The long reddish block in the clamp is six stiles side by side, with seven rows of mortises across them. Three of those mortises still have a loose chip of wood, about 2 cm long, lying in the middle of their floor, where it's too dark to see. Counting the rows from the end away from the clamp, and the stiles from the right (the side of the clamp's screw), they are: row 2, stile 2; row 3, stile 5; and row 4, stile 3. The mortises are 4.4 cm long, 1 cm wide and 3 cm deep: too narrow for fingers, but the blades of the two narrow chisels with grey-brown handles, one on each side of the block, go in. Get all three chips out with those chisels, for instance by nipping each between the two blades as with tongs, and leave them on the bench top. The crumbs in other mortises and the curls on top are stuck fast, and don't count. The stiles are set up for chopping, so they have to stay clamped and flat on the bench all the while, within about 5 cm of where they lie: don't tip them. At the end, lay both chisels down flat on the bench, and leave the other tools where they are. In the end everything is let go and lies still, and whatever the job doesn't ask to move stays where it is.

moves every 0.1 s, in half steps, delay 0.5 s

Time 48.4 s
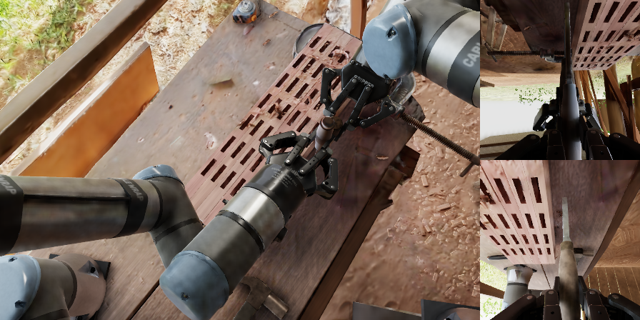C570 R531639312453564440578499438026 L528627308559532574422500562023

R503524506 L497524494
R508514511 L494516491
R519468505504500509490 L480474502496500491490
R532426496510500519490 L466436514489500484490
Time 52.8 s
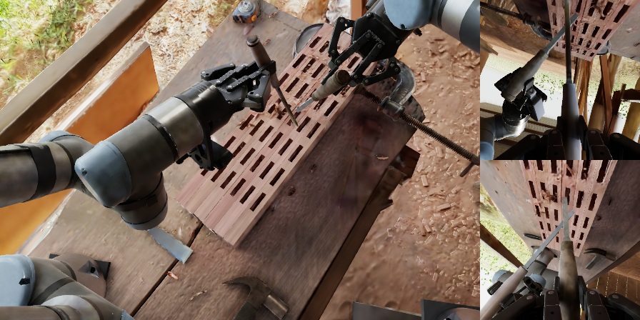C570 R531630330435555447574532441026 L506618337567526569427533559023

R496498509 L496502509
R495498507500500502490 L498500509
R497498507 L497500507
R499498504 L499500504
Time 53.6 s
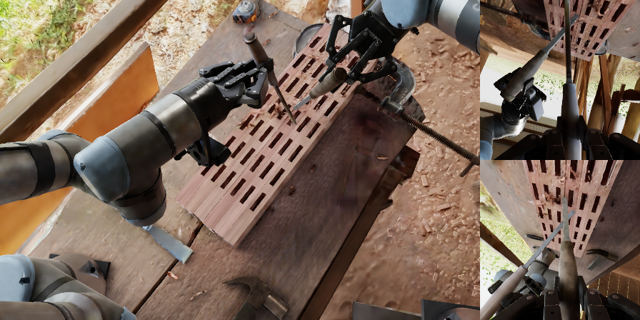C570 R530630332434555448574532441026 L505619339567526569427534559023

hold
hold
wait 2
R502506498 L498506500
R503514493 L496512501
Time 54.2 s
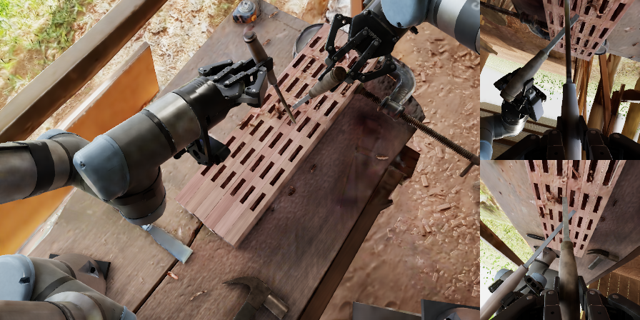C570 R530630332434554448574533441026 L505619339567526569427534559023

R504518491 L494516501
R506518491 L492518501
R506516491 L492516501
R508512490 L491512504
R508508490 L491510504
R508506490 L491510506
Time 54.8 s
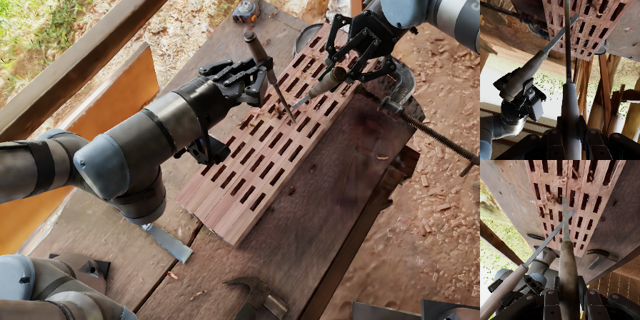C570 R530631332434554448574533441026 L504619339567526569427534559023

R508504490 L491508506
R509504492 L491508506
R509502492 L491506506
R509502492 L492506503
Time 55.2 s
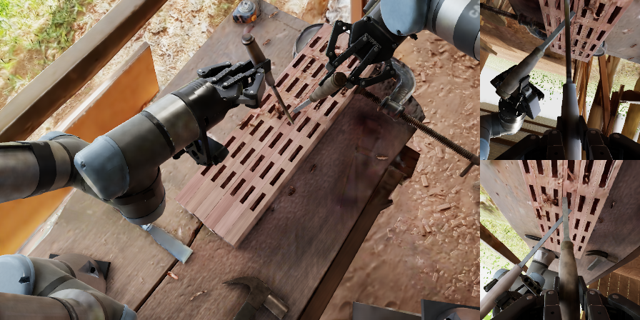C570 R531633331434554448574533441026 L504621340567526569427534559023

R507500493 L494504503
R502498498497500496490 L502502498503500504490
R496498503495500493490 L509500492505500507490
R493496505492500491490 L512498490506500509490
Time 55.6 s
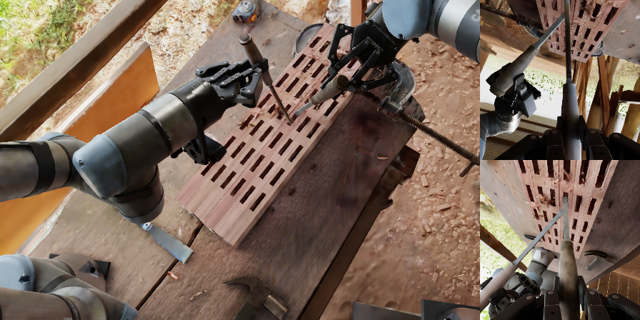C570 R532633330434554448574533441026 L502621341567526569427534559023

R488496510492500489490 L518498487506500511490
R484498513490500488490 L519496484506500513490
R482498513489500486490 L523496483509500515490
R486498513490500488490 L520498486506500513490
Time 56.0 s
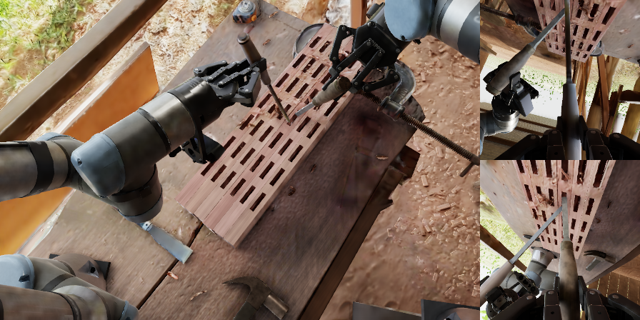C570 R532633330434554448574532441026 L502621341567526569426533559023

R484498513490498488490 L521498484508500513490
R484500513490498488490 L521500484508500513490
R482500513490498488490 L523500482508500513490
R484500511490500490490 L519502484506500511490
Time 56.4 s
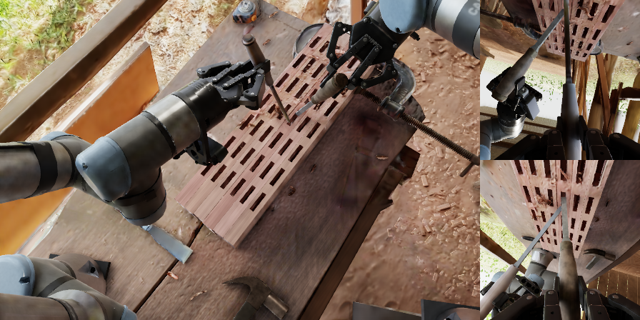C570 R531632331436555446575527439026 L504621339566527570425528560023

R484500513492500487490 L521502484506500513490
R482502513491500485490 L523504483507500515490
R483502515491500485490 L525506481507502515490
R486502511494500487490 L519506484504502513490
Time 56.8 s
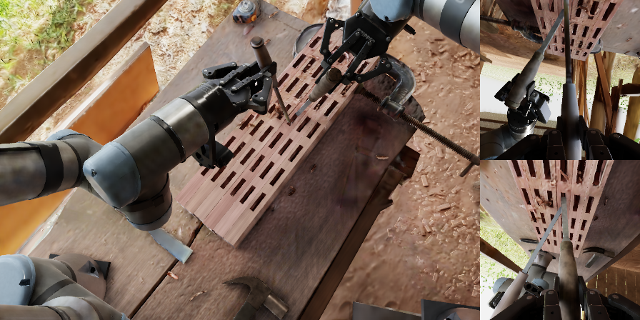C570 R529632333439556443576520439026 L507620338565528571424521561023

R486504513494500487490 L519510484503502514490
R486506511496500487490 L519512484501502516490
R484506513497500484490 L519514484501500516490
R488506510497500486490 L518514487499500514490
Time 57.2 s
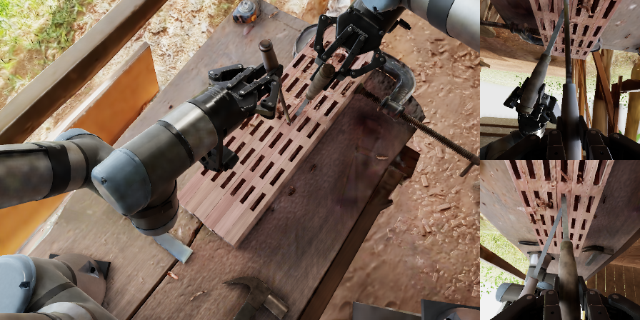C570 R527632334442557441577514438026 L509619336563528572423515561023

R488508510499500486490 L516518487495500517490
R489508508499500486490 L514520487491500520490
R489510508499500486490 L514522487488502523490
R500500500500500500490 L500500500500500500490
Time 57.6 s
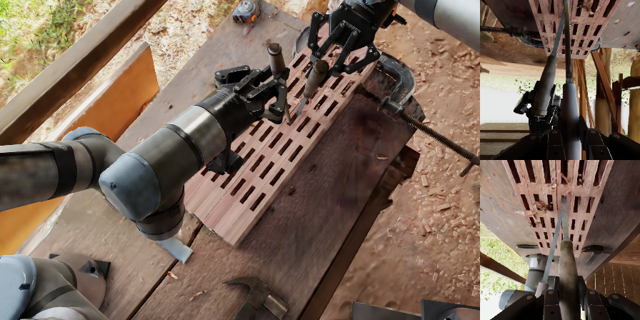C570 R525632336445558440577509437026 L511619334562530573422511562023

R500500500500500500490 L500500500500500500490
hold
hold
hold
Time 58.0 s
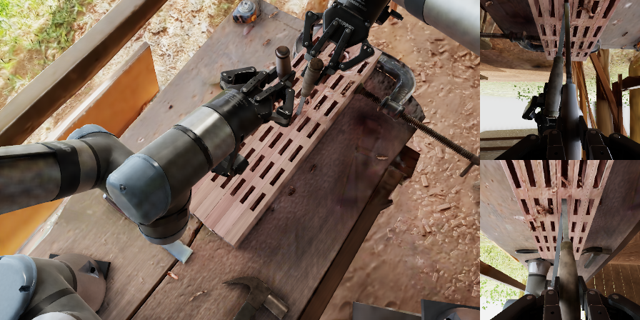C570 R524633337449561440578504437026 L514619333560534572422506562023

hold
hold
hold
hold
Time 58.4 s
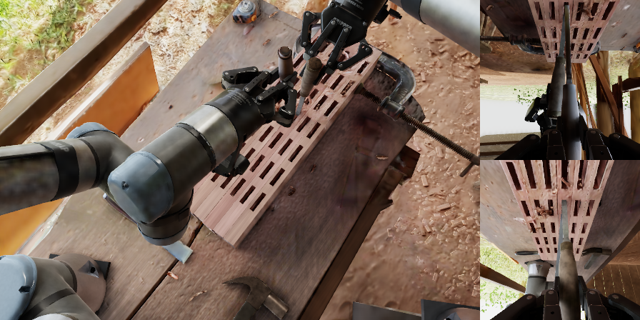C570 R523633337449561440578503437026 L514619333560535572422505562023

hold
hold
hold
hold
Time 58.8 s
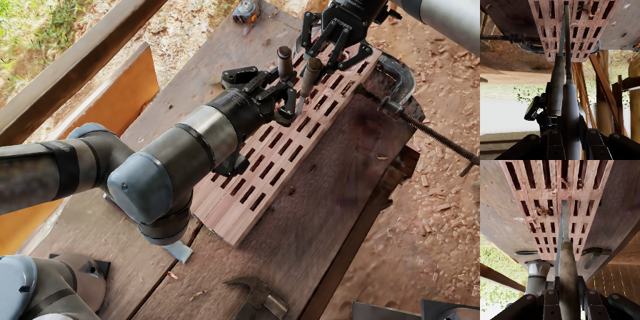C570 R524633337449561440578503437026 L514619333560534572422505562023

R500496500 L500496500
R500490500 L500490500
R500486500 L498486498
R500482500 L498480498
R500480500 L498476500
R500478500 L498474500
R500484500 L500480500
R500488502 L500484500
R500492502 L500488500
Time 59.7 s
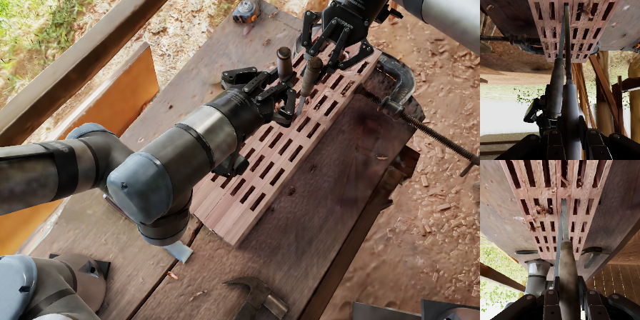C570 R524632337449561440578503437026 L513619333560535572422506562023

R500496502 L500492500
L500492500
L500494500
L500494500
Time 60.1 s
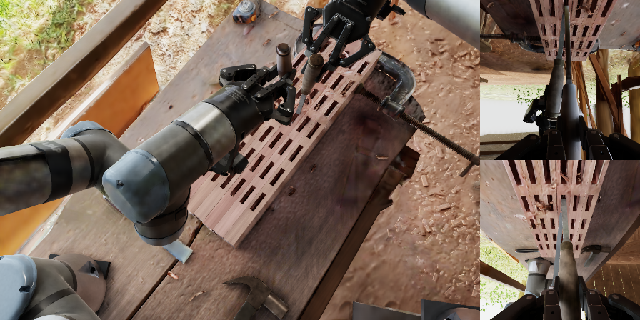C570 R524630337449561439578503437026 L513617333560535572422506562022

L500496502
hold
hold
hold
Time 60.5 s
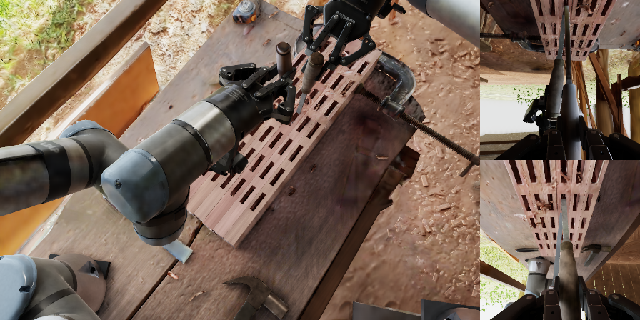C570 R524629337449561440578503437026 L513616333560535572422506562022

L495504505497500496490
L484512515489500486490
L469518528479500473490
L452524535471500463490
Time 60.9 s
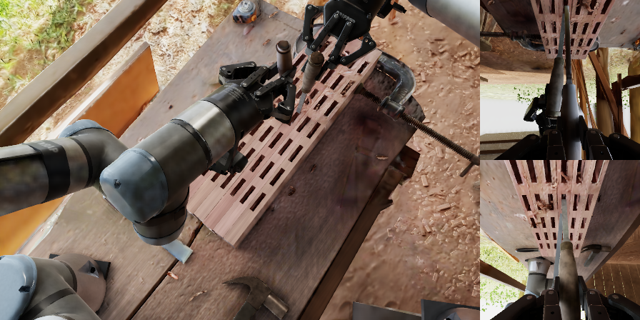C570 R524629337449561440578503437026 L513615333560534572422506562022

L444524537468500457490
L449520530471500463490
L463514519478500471490
L477508510487500482490
L489506504492500491490
L494504501
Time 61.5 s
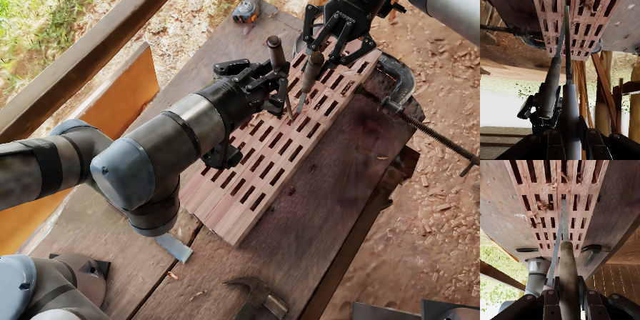C570 R524629337449561440578503437026 L509617337564533569423520561022

L496504501
L498504500
hold
hold
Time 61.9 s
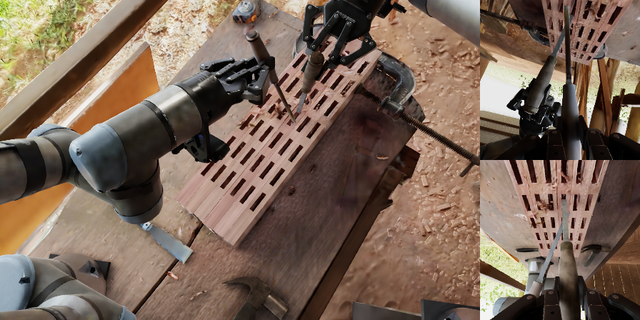C570 R524629337449561440578503437026 L505618339568531567426533559022

hold
R507500495504500509490
R523502483514498532490
R541502470526496552490
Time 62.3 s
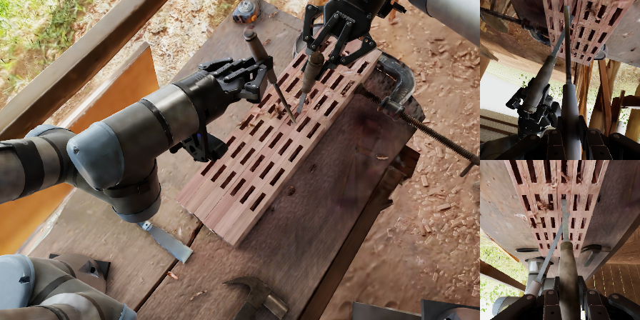C570 R524629337449561440578503437026 L505619339568532566427534559022

R544500465531496557490
R537500471525498546490
R525500481518500529490
R514498489511500516490
R507498495505500507490
R504498497
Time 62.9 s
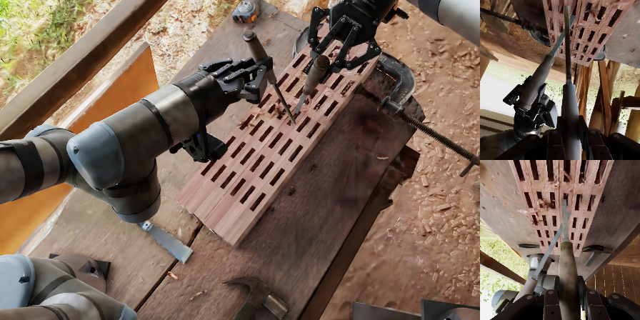C570 R527630335441557443577518439026 L505619339568532566427534558022

hold
hold
hold
hold
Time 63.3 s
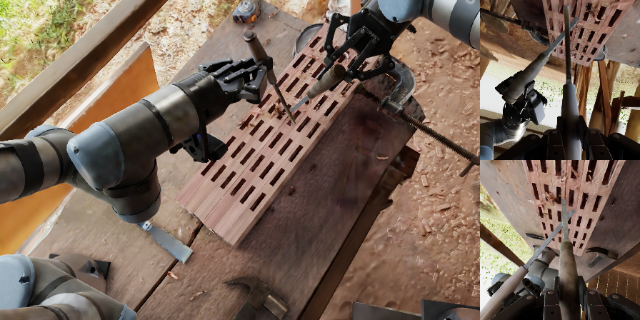C570 R530630333435553446574531441026 L505619339568532566426534558022

hold
R504506499 L498506500
R508514499 L496514501
R510520498 L494520503
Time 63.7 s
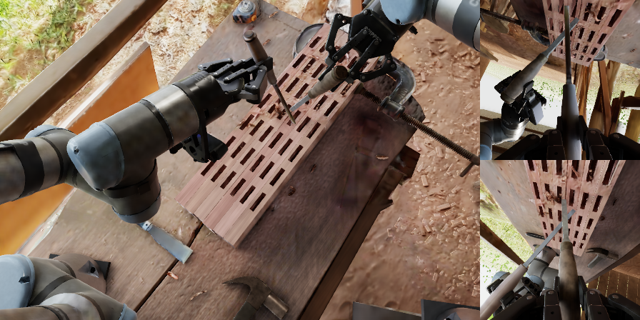C570 R530630332434553447574533441026 L505619339568532566427534559022

R512520498 L492522503
R513520496 L491520506
R511516496 L491516506
R511514496 L491514506
R511512494 L491512506
R511510494 L491510506
R509508494 L491508506
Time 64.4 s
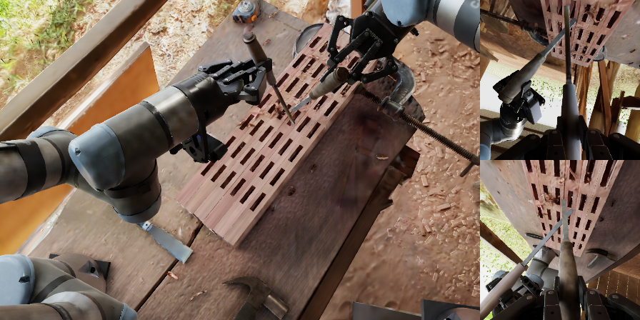C570 R531631332434553447574533441026 L504621340568531566427534559022

R509506494 L491506506
R507504495 L492506503
R507504495 L492504503
R500502500497500496490 L502502498503500504490
